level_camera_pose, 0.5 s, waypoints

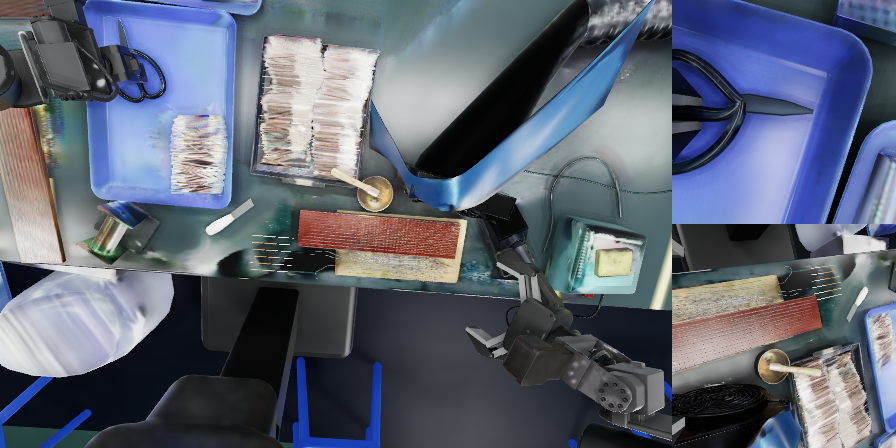R 223 564 -254, -51 84 18, 33 0 94, 104. L -362 777 80, 0 100 0, 98 0 20, 12. Camera 797, 1 97 -25, 100 -1 0
R556641187449584518533500594104 L410694270500600500598500520012

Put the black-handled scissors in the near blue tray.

R556641186449584518533500594104 L409695270500600500598500520026
